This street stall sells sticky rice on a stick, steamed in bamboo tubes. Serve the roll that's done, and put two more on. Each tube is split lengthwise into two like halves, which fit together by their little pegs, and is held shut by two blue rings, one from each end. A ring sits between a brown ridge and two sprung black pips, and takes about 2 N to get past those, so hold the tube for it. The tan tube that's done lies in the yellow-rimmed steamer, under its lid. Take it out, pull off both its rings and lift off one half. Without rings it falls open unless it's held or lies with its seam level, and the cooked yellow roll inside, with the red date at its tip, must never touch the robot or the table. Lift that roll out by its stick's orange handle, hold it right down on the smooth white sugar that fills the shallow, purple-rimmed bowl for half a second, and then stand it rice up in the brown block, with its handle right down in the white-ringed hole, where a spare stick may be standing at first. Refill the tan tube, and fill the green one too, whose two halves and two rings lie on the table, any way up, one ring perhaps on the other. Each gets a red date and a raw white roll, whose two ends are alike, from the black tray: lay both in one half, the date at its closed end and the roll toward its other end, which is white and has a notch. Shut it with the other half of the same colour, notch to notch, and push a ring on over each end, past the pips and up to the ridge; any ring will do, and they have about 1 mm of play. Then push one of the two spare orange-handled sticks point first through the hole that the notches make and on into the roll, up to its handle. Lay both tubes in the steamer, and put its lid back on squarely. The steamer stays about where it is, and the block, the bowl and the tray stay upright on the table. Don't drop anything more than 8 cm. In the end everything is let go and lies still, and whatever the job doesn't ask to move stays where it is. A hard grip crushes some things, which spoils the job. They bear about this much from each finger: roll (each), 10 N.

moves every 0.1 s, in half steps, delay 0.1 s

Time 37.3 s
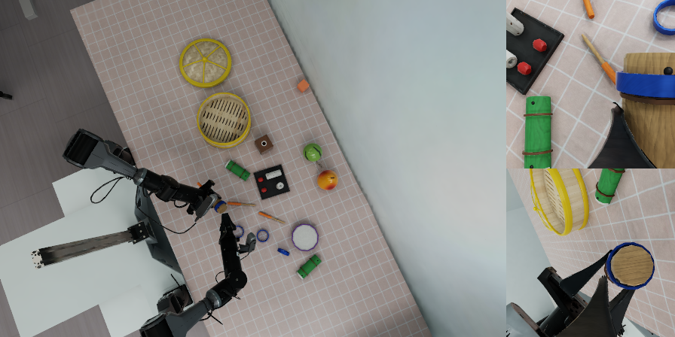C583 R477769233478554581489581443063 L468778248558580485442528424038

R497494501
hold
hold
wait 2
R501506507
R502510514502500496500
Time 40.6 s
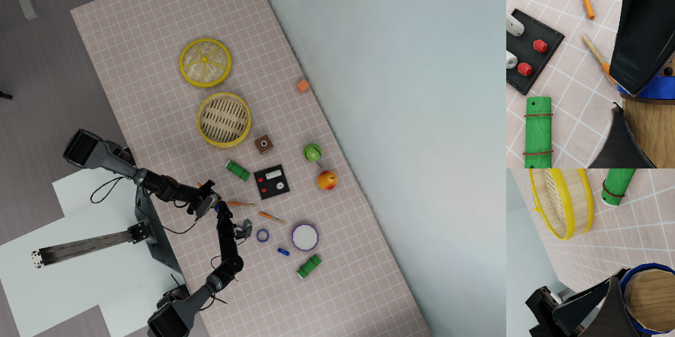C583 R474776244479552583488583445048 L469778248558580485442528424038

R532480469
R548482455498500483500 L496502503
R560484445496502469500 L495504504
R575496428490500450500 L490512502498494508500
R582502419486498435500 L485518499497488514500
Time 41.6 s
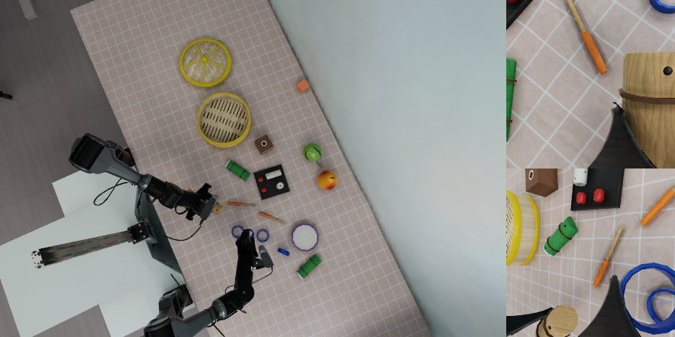C583 R502778217510570571538563432048 L462785244540591489453510412038

R600542376451478439500 L453538474495474536500
R596552374450476449500 L472522485498486521500
R592558374449474456500 L484512492499492511500
R582556385451474464500 L489508495501498507500
R572554395455476470500 L491508495
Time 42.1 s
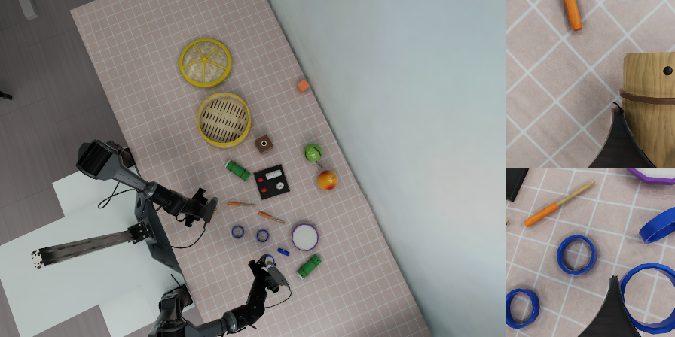C583 R522789189529583547569516429048 L456791241525597491466500406038

R553542424467482481500 L491508495
R536530447477488488500 L493508496
R520514470488494494500 L495506497
R513504484494498495500 L496502498
R510498489
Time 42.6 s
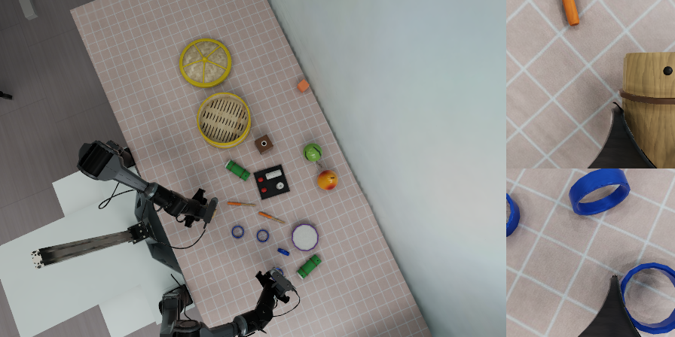C583 R528796180532587538576500435048 L455792240523597492466500406038

R509498491
R506498492
R506498492
R505498494
R504498497
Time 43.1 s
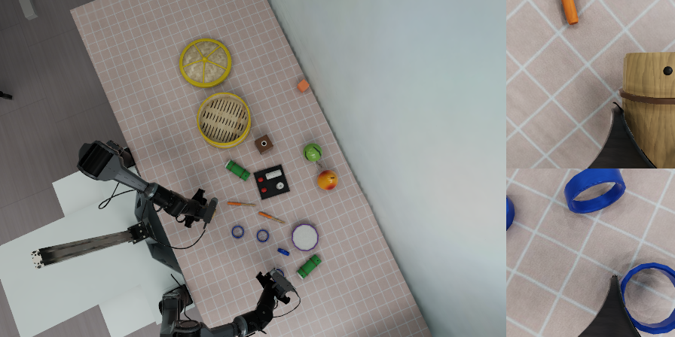C583 R529796179533587537576499435048 L455792240522597492466500406038

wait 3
R501502503504506502500 L501508498
R499506506507512504500 L504516497500504500500
R500514504509516505500 L504528500502504501500
R497522505508520506500 L505538503503506499500
R494530504505516507500 L505532503
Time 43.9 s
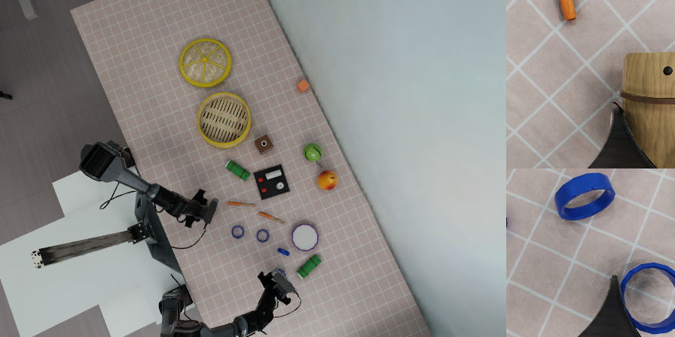C583 R530796179535586537572500431048 L455794240521598493465500406038

R491534504504510506500 L504524505501500498500
R491528504504506505500 L502514505
R488522505 L501508507
R490514506 L501506507
R490508506 L501506507
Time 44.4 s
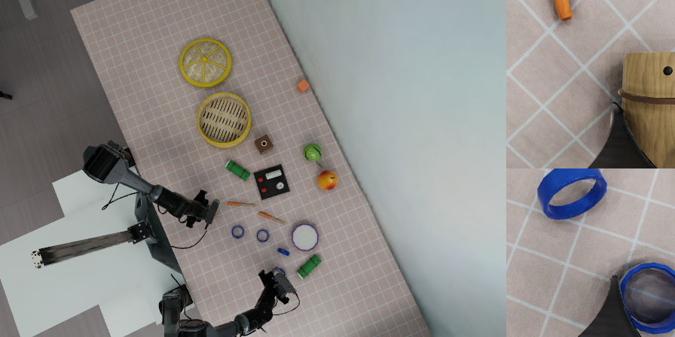C583 R530800179536586537568503426048 L455797240521598492464500407038

R491506504 L501506507501500498514
R489506503 L502504505501500498508
R488506505 L502504505
R491506504 L500502504
R492506503 L498502504
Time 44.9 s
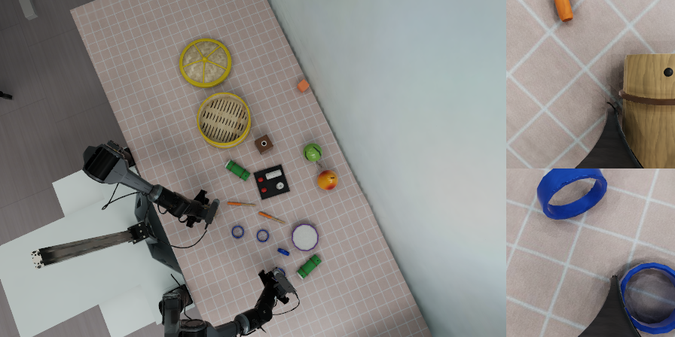C583 R530800179536586537567503426048 L455798240522597493464501407046

R492506503
R493506501
R493506501499500502514 L498498499501500507500
R493504501499500502511 L497496501504500513500
R497502501499500502505 L495490502510502525500
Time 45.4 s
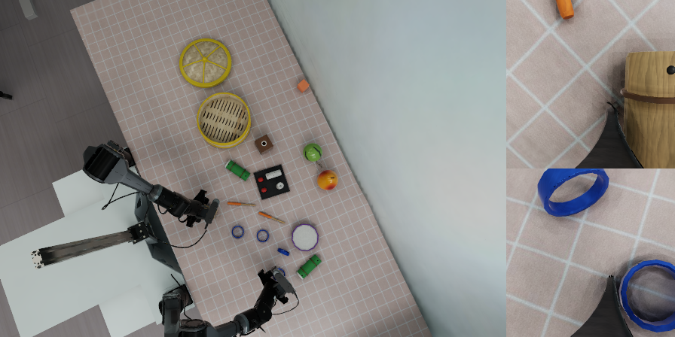C583 R529801179535586537567504426059 L456798240521598493464501407046

R504498500 L492486503511502535500
R500490496 L490488502509502534500
R497482492 L488490501507502530500
R488464485 L489494499503502520500
R481444479 L490496497503502513500
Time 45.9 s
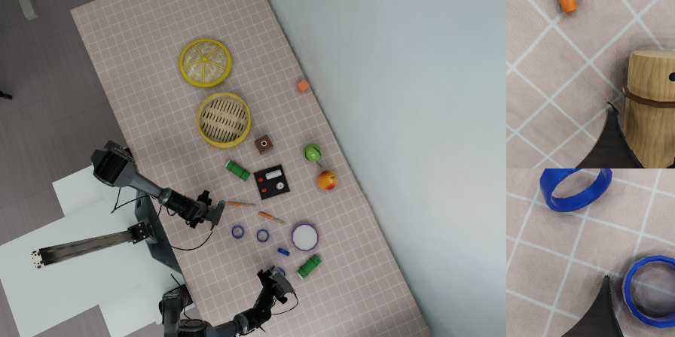C583 R528801178534587536567504426059 L455796241503600500464501407046

R482440477 L493498496501502507500
R484446478 L496498495
R489464486 L496498495
R495476493 L496498495
R499484497 L497498496
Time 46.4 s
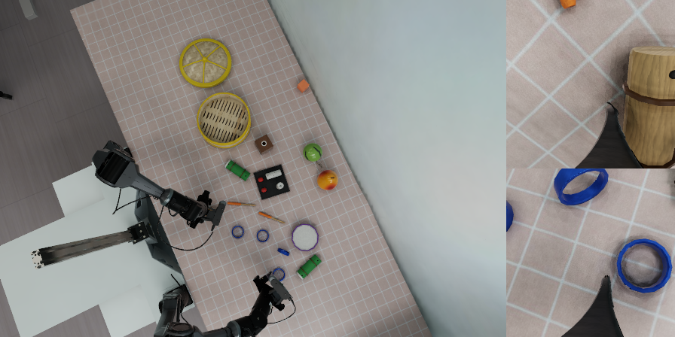C583 R525793175534587536567504426059 L455796241501600500464500407046

R501486498
R502486496
R502486496
R502488496
R503492499
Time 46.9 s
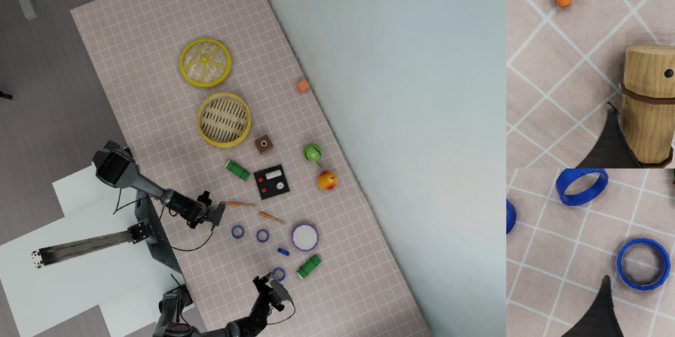C583 R525792175535586537567504426059 L454796240500600500463500407046

R503496499
R503498499
R503498499
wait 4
L500502500
L501504498499500497500
L501504498
hold
hold
L501504503
L501504503500498500494
L499502502500498500494
L500502500500500500488
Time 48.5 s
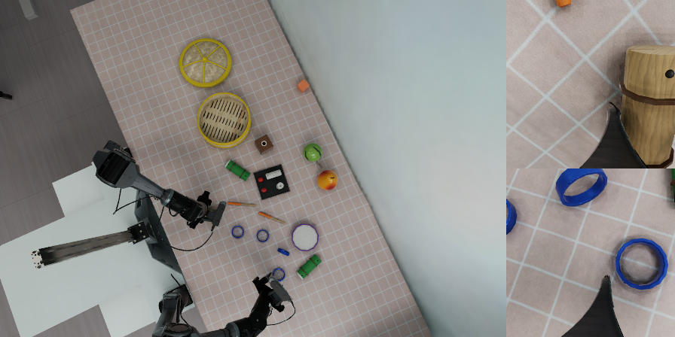C583 R525792175535586537567504426059 L454796240500600500463500407040

L500500500500500500488
L500500500500500500488
L500500500500500500494
L500500500500500500494
L499496502500500500494
